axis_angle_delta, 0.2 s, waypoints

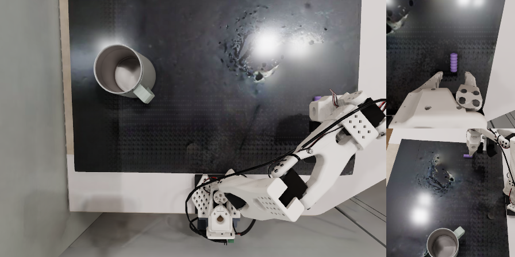R 158 -195 50, 3 -4 -100, 1 -100 4, 35. Camera 163 21 544, -8 6 -100, -1 -100 -6

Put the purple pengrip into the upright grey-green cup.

position: 0.0 0.0 -0.2; rotation: 0.56 0.45 -0.69 0.4; gripper: 3.4
